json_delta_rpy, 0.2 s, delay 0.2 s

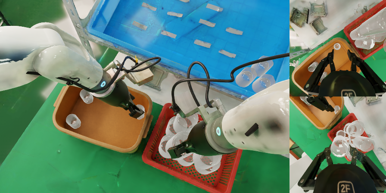R 404 -57 230, 4 19 -98, 76 -65 -9, 65. L 493 116 143, 21 -26 -94, -61 -79 8, 55. Camera 248 -7 886, 36 13 -92, 35 -94 0

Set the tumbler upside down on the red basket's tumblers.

{"right": {"position": {"x": 2.5, "y": -0.3, "z": -2.6}, "rotation": {"roll": -1.5, "pitch": -0.3, "yaw": -0.1}, "grip": 0.26}, "left": {"position": {"x": 2.3, "y": 1.3, "z": -8.4}, "rotation": {"roll": 1.0, "pitch": -0.3, "yaw": 0.1}, "grip": 0.56}}
